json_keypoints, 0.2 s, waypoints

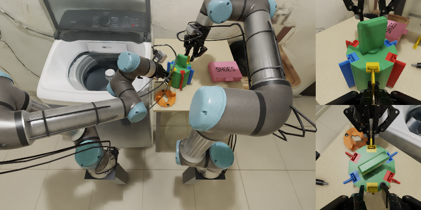R 458 -169 1038, -15 21 -97, 81 58 0, 37. L 382 -68 982, 42 -57 -70, -81 -59 0, 6. Camera -184 3 1611, 52 -1 -85, 0 -100 2
{"right": {"points": [476.6, -194.4, 1154.4, 435.2, -186.0, 1038.5, 481.5, -152.9, 1038.4]}, "left": {"points": [332.2, 1.5, 1066.6, 371.9, -75.1, 982.2, 392.9, -59.9, 982.2]}}

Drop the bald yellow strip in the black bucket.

{"right": {"points": [475.6, -193.3, 1150.4, 449.1, -174.4, 1034.5, 465.5, -162.5, 1034.4]}, "left": {"points": [332.1, 1.5, 1066.7, 374.3, -73.4, 982.4, 390.5, -61.6, 982.4]}}
